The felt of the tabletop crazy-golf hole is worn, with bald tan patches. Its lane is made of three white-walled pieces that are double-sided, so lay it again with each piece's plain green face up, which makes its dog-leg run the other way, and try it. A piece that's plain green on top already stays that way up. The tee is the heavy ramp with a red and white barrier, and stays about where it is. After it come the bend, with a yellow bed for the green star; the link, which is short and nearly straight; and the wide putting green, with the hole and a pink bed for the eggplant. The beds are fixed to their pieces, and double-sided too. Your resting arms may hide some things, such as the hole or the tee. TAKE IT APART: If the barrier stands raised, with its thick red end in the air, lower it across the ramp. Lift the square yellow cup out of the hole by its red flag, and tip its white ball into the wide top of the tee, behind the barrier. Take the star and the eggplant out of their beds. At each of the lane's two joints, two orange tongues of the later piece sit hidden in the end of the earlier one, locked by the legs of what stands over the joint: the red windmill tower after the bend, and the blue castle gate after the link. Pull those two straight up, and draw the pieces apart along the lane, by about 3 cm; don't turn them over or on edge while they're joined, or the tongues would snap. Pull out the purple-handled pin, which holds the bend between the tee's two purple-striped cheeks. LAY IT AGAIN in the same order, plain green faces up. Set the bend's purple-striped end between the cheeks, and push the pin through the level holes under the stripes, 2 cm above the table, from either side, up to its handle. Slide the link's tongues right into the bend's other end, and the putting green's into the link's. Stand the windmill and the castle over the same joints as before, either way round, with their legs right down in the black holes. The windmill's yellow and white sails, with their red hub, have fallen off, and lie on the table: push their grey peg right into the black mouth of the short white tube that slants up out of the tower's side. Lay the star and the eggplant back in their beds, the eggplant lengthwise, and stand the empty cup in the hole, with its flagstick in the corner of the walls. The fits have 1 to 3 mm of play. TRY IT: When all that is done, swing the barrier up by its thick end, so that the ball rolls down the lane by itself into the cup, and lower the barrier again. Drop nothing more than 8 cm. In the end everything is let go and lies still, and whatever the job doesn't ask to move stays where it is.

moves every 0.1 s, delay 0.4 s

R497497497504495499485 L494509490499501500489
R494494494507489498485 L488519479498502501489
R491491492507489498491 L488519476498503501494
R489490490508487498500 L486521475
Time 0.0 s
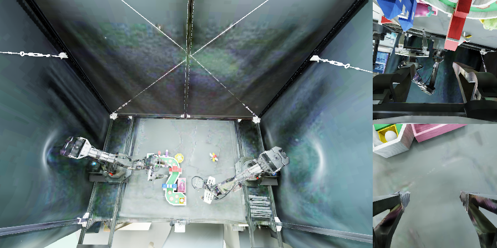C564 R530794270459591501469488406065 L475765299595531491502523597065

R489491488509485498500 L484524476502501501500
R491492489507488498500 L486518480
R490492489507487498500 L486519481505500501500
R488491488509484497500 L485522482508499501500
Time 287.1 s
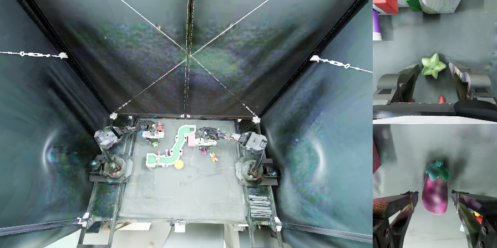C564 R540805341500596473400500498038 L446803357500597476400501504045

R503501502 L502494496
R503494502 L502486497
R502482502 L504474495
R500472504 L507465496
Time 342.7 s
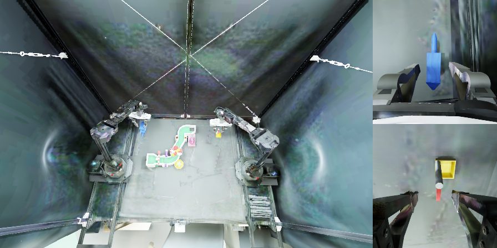C564 R566788373499598482400500502043 L422786385497596471401500513051

R499504498 L501508497
R499502498 L502506498
R499502498 L502506498
R499501499 L502506498
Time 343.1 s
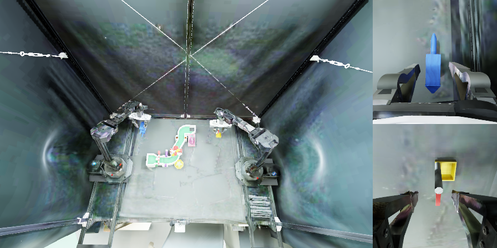C564 R566791373499598482400500503043 L422788385496596471401500513051

R499502498 L502506498
R499502498 L502506498
L501506498
L502505498
L502505498
L501506498
L501505499
L502505498
L501505498
L502505498
L501505498
L501504498
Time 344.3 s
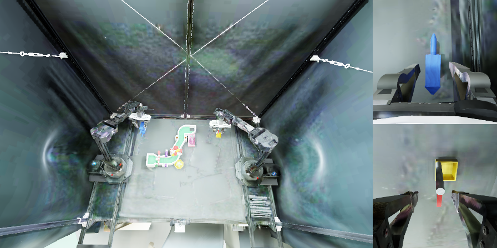C564 R566791372499598482400500502043 L421789385496596471401500513051

L502504498
L502503498
L502503499
L502503499
L502503499
L502503499
L502503499
L502503499
R502497503 L502503499
R504496503501501500500 L502503498
R505494506 L502503499
R505493506 L502503499
R503495505 L502503499
R502496504 L502503498
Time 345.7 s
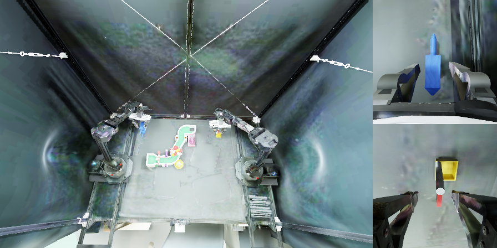C564 R566791372500598481400500502043 L421789385496596471401500513051

R501496504 L502503498
R501496504 L502502499
R501496504 L502502499
R501496504 L502502499
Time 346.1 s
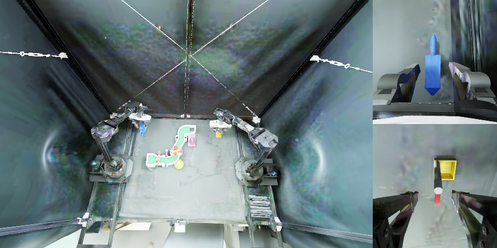C564 R566791372500598481400501502043 L421789385496595471401500513051

R501496504 L502502499
R501496504 L502502499
R501496503 L502502499
R502496504 L502502499
R501496504 L502501499
R501496504 L502502499
R502496504
R501496504
R502497504
R502496504
R502496503
R501496503
R501496503
R502496504
R502496504
R501496504
R501496503
R501496504
R502496504
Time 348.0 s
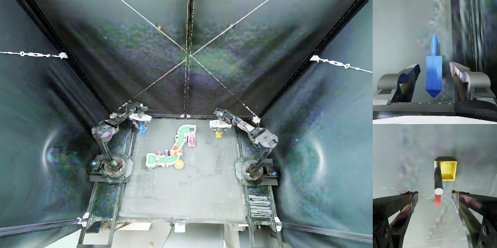C564 R566791372500598481400500502043 L422790384495595470401500513051

R502497503
R502496503
R501497503501500500460 L500498501500500500460
R500497502501500500460 L500498500500500500460
R500496502501501501471 L500498500500500500463
R500496502501500501491 L501498500500500500477
R500496503501500501495 L501498500500500500477
R500497502501500500495 L500498501501500500477
R499489503501501501495 L502490501
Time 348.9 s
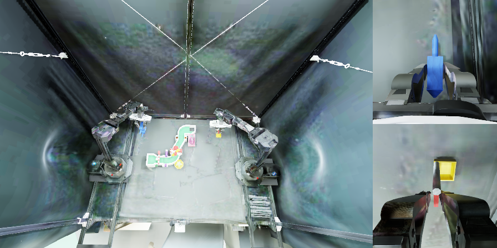C564 R566791372500598481400501502008 L422790384495595469401500513024

R499480504 L503483501502501500490
R495470504502503500495 L508477499509502502490
R492462506503506501495 L513474498515502503490
R484459507504511501495 L519477496520503503490
R479458508505516501495 L519483494520504503490
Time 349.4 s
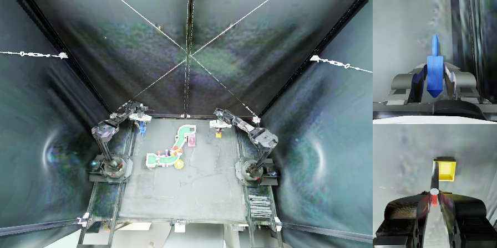C564 R566791372501598481400501502005 L422790384495595469401500514024

R483469505504511500495 L512490496514503502490
R482475506503512501495 L512493497515504501490
R478479507503516500495 L513494497518504500490
R474482509503520500495 L518493496521506499490
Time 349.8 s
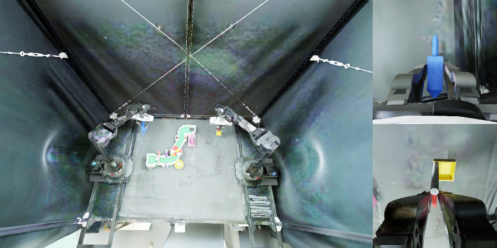C564 R564780373499598482401502513005 L427782383491599485402494516024

R473487508503520500495 L521493495521508499490
R473491508503520501495 L520495496521509498490
R473492509503520501495 L520496497520510497490
R472494510502520502495 L521495497520511496490
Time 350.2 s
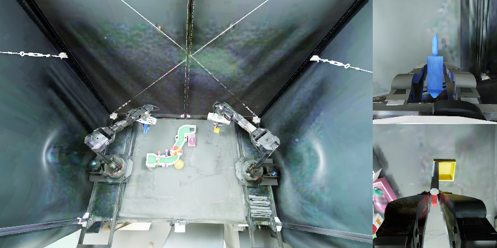C564 R558772375497599486405502532005 L433780382490599506403489520024

R472495510502520501495 L521496497519512496490
R472496509502520501495 L521496496518513495490
R472497509502520502495 L522496497517514494490
R472497508502520502495 L522497497516515493490
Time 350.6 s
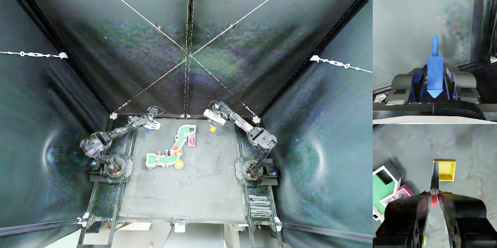C564 R549770378494599489417501555005 L441779380495595530405487528024

R473497509501520502495 L522496497515515492490
R473497509501520503495 L523496495513516492490
R473498509501520503495 L523497495512518492490
R473497509501520503495 L522497495510518492490
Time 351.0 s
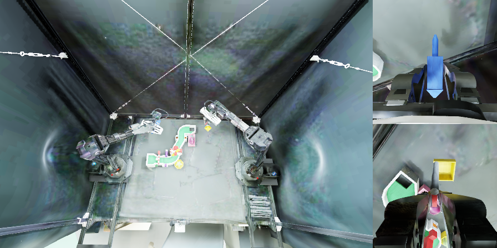C564 R540770380491599492434500575005 L449778379508587549409486539024

R473497509500520503495 L521497495509519491490
R472497509500520503495 L521496495507519491490
R472498508500520503495 L520497496506519492490
R472499508500519504495 L518497496505519492490
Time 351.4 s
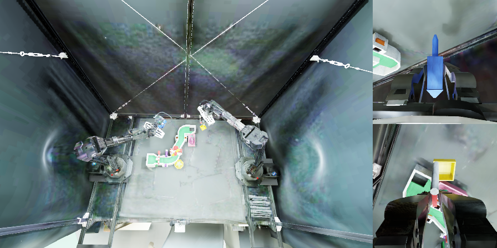C564 R532770383487599495456499590005 L458777377527577558417487555024

R473500508500519504495 L517499497504519491490
R478508506500516503495 L517499497504518490490
R483516504499513502495 L517500496503517489490
R489511502499507501495 L518501495504517490490
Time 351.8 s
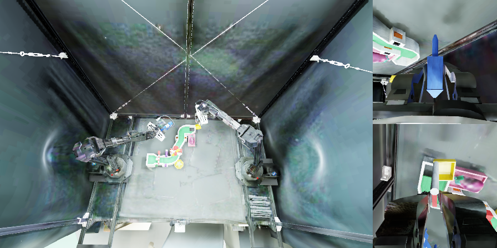C564 R524771386484599498481499598005 L466776375548568555432490573024

R494504501500503501495 L518502495505518490490
R496498501 L520499496504518489490
R497496501 L522498496502517488490
R497496500 L522497495501518489490
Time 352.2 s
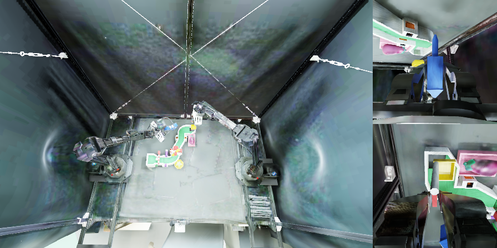C564 R517775388482598500500500600005 L473774373568558544450493586024

R498496501 L522496495499518489490
R498497500 L514496499499512492490
R498497500 L512498500499511494490
R498497500 L512498499498511494490
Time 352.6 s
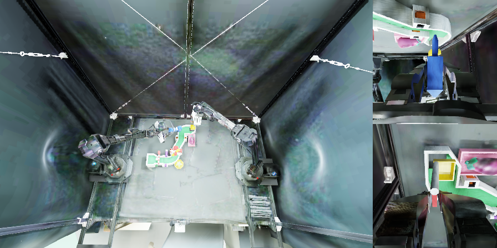C564 R516776388481598500501500600005 L481774370583547529470493595024

R498495500 L512498498498511495490
R499497500 L507498501498506496490
R498497500 L504500502499504497490
R498497499 L503503504499503498490
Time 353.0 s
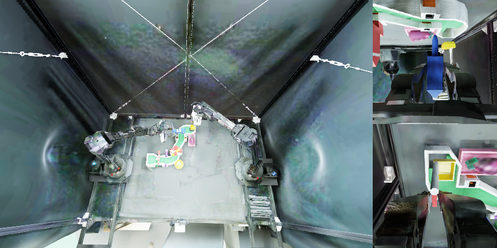C564 R516776388481598500501500600005 L487773367591540513488496599024

R498496501 L503504504499504498490
R498496500 L503505504499504498490
R498496500 L503505504499503497490
R498497500 L501503504
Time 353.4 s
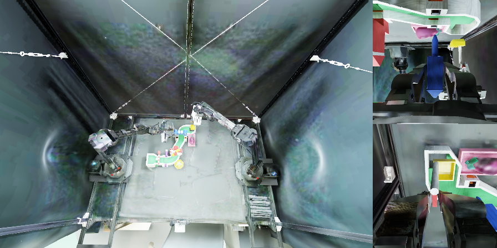C564 R516776388481598500501500600005 L490774366593537503497498600024

R498496500 L500500505
R498497500 L500497505
R499496500 L499498506
R498496500 L499498506
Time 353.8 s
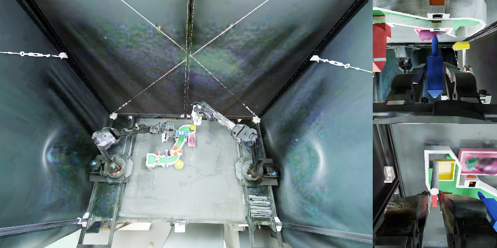C564 R516776388481598500501500600005 L491776365594535498503499600024

R498497499 L499498505
R498496500 L499497506
R498495500 L500497506
R498496500 L500497506
R498497500 L499498505
R498497500 L499498506
R499497500 L499498505
R499496500 L499498505
R498497500 L499498505
R498496500 L499497505
R499497500 L499498505
R498497500 L499498505
R498497500 L499498505
R499497500 L499498505
R498496500 L499498505
R498496500 L499498505
R498497500 L499498505
R498497500 L499498505
R498496500 L499498505
R498496500 L499498505
R498497500 L500498505
R499497500 L499501506
R498497500 L498504506498497498490
R498496499 L497505506498496498490
R498496500 L496506506497496498490
R498496500 L495509504497497499490
R498496500 L496510503498498499490
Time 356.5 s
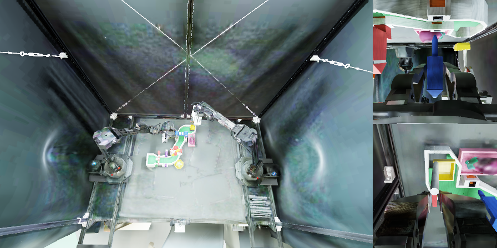C564 R516776388481598500501500600005 L491777365594535498503499600024

R498496500 L496511503
R498496499 L496508503
R498496500 L496505504
R498496500 L496503503
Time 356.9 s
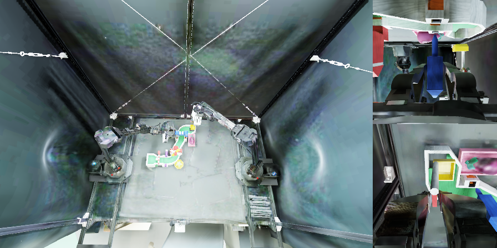C564 R516776388481598500501500600005 L491779366594533499501500600024

R498495500 L496502503
R498497500 L496501503
R498497500 L496501503
R498497500 L496502503
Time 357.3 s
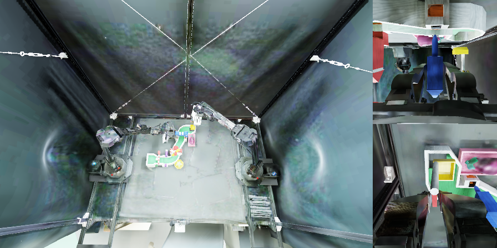C564 R516776388481598500501500600005 L491781366595533499501500600024

R498496500 L496501503
R498497500 L496502503
R498497500 L497501503
R498497500
R498496500
R499497500
R498497500
R498497500
R499497501
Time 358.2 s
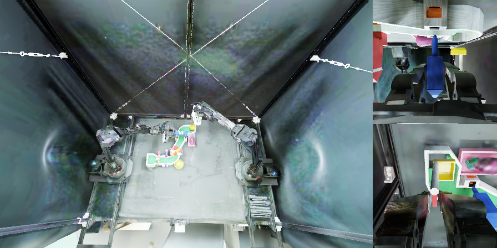C564 R516776388481598500502500600005 L490781367595532500500501600024

R498497500
R499496500
R499497501
R499496500
R499496501
R499496500
R499497501
R499497501
R499497501
R499496501
R498499502
R496501504501501501495
R495502506
R496503507502501501495
R498504505
R498505503
R499507501
R500507499
R501505499
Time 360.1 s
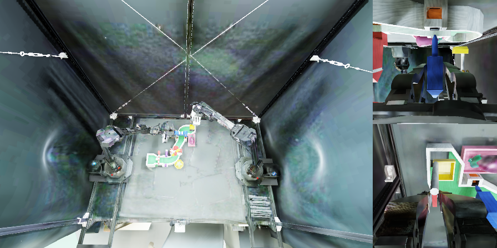C564 R515777390480598501502499600005 L490781367595532500500501600024

R502503499
R502503499
R501502500
R501502499
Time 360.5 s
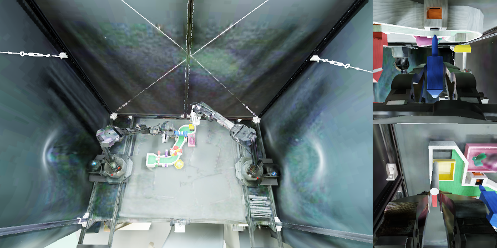C564 R514778390479598502503498600005 L490781367595532500500501600024

R501502499
R502502500
R501502499
hold
hold
R501502499
R501502499
hold
R501502500
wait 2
L501502497
L502505496
L503507494501501500490
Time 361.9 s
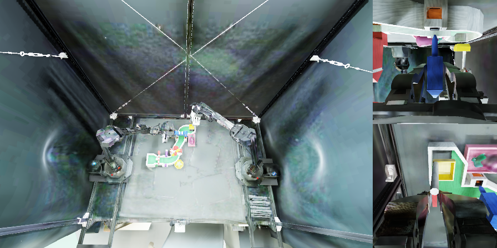C564 R514779390480598502503498600005 L490781367595532500500501600024

L502506493
L502507494
L502509495
L501510495
L501510495
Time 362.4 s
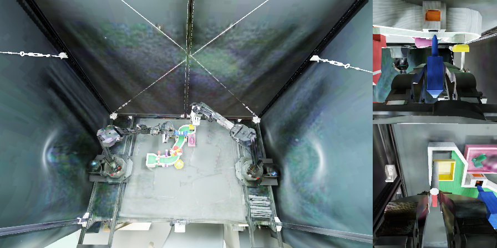C564 R514779390480598502503498600005 L490782367595532501499500600024

L501511496
L501508496
L501508496
L500509497
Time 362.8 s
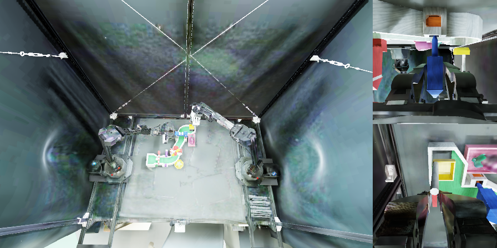C564 R514779390480598502503498600005 L491784367595532501499500600024

L500511497
L500511497
L500510498
L499510498
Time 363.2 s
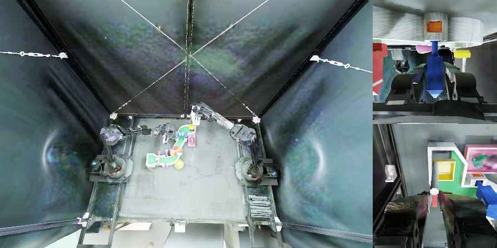C564 R514779390480598502503498600005 L491786367595532501499500600024

L499510498
L499511499
L500508498
L499504499
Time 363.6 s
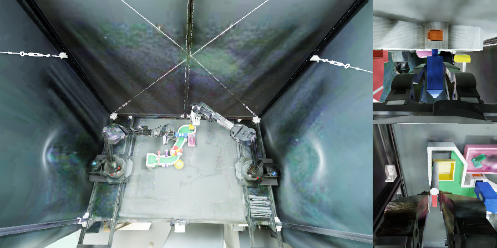C564 R514779390480598502503498600006 L491789367595532500500500600024

L500502498
L500502498
L499502498
L499502498
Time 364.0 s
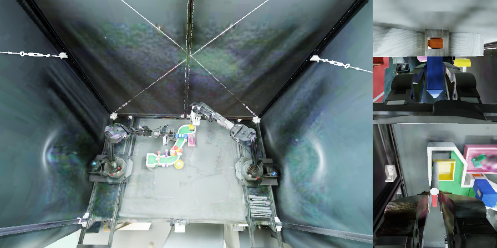C564 R514779390480598502503498600005 L491792366595532500500500600024

L499502498
L499502498
L499502498
L500501499
L500502499
L499502498
L500502498
L499502499
L499502499
L499502499
L500502498
L499502499
L499502499
L499502499
L500502499
L500502498
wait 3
L499502500
R501502501
R502506502 L499502500
R502509501 L499502500
R503509502
R502506501
R503507501
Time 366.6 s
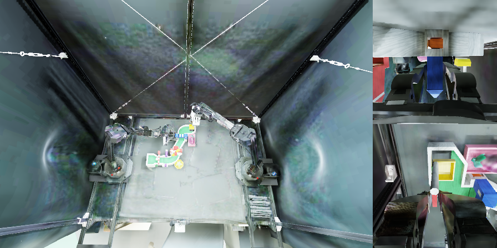C564 R514779390480598502503498600006 L491792366595532500500500600024

R504508502
R504510502
R504507502
R503507502
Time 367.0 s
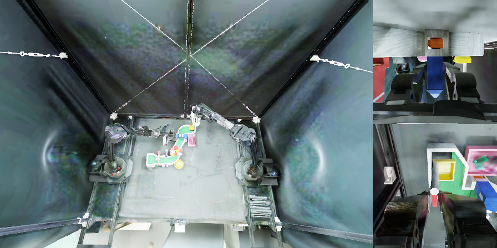C564 R514781390480598502503498600006 L491792366595532500500500600024

R503507502
R503509502
R503510502
R503508502
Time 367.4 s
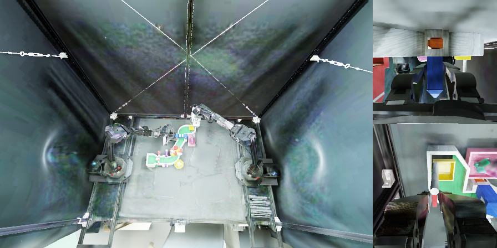C564 R515784390480598503503498600005 L491792366595532500500500600024

R502508501
R502508501
R501510501
R501511500
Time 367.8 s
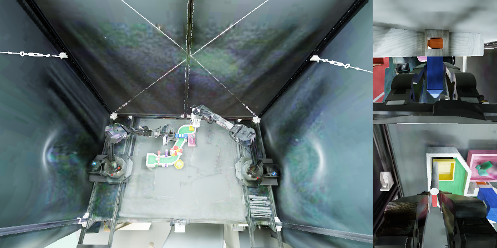C564 R515786390480598503503498600005 L491792366595532500500500600024

R500511499
R500507499
R500504499
R500502499
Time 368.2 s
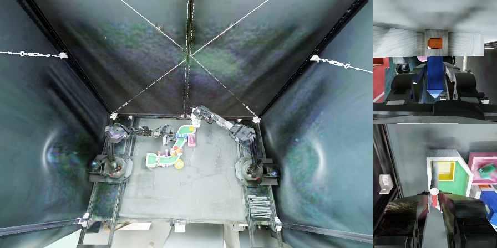C564 R515788391480598503503498600005 L491792366595532500500500600024

R500502499
R500502499
hold
hold
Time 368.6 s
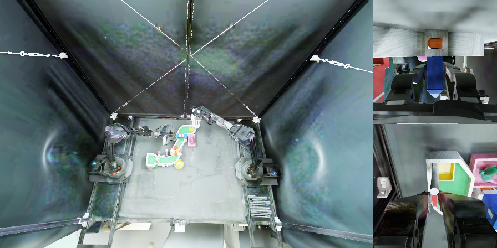C564 R515790391480598503503498600005 L491792366595532500500500600024

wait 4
R499499500500499500535 L500500500500500500519
R498498500500500500535 L500498500500500500519
R498499500500500500526 L500498500500500500516
R498498500501500500507 L501496500
R499489503 L494493501
R500481503501501501500 L486490501
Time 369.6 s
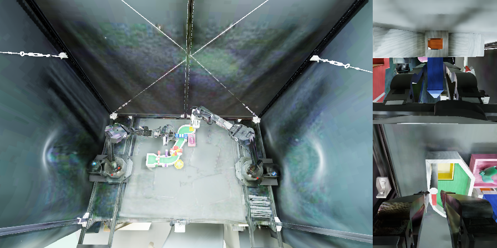C564 R515791391480598502503498600023 L491793366595532500500500600032

R502470502 L477483503
R504459502 L472475506501498498500
R514460493502501500500 L479470501501494500500
R522466484502501499500 L488467498501490502500
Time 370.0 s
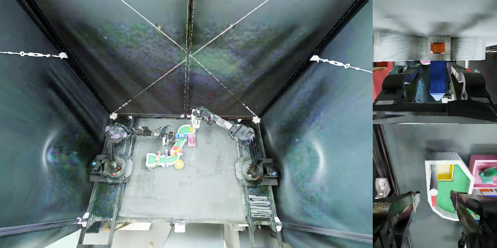C564 R516791390481598502502499600039 L489794365594534499501501600041

R527475479501501498500 L495467495501489503500
R529481475501500497500 L498473493500489504500
R531483474501500497500 L497479494499488505500
R530485472501500497500 L497482495499487505500
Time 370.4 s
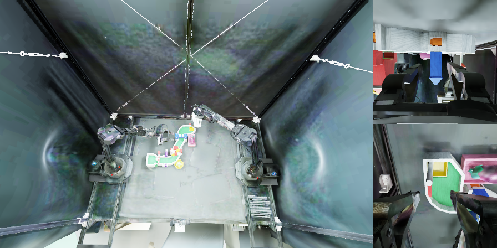C564 R519783388482598501502499600039 L481789366593536503496501600041

R530486471500500497500 L497484495498487504500
R530487472500500497500 L497486495497488504500
R531488472500500496500 L496487495496488504500
R521492481 L498489497498492502500
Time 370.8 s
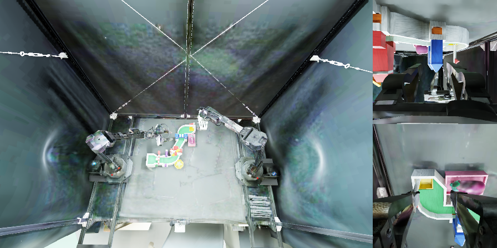C564 R529778380486599501503499600039 L478782364589543516482500598041

R521492480501499497500 L499489497497492502500
R525492476501499497500 L499488498496490503500
R530490473500500496500 L499487496495489503500
R531490472500500496500 L500486495495489503500
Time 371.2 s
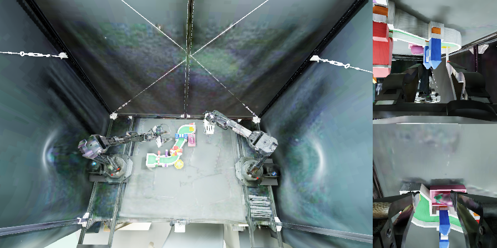C564 R539774371490599501503500600039 L476780363582550527468502595041

R533491472500500496500 L501485496494488503500
R530493475500500496500 L502485496495489503500
R527494476500500496500 L501486495493487503500
R526495477500500496500 L500486494492485504500
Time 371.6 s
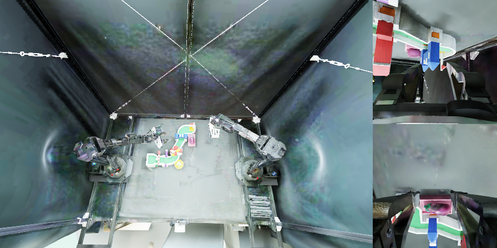C564 R548771363493600501502499600039 L474779361575557533457505590041

R517498484500500497500 L500486493491484504500
R509500492 L500487492491484504500
R503502498 L499489492490483504500
R501502498 L499490491490483504500
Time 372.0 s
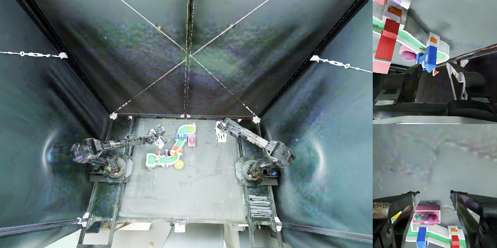C564 R558768354496600501502499600039 L472779359564566539442508581041

R500502499 L500490491489483504500
R501502499 L500490491489484504500
R501502499 L500493490488485504500
R501502499 L499494489487485504500
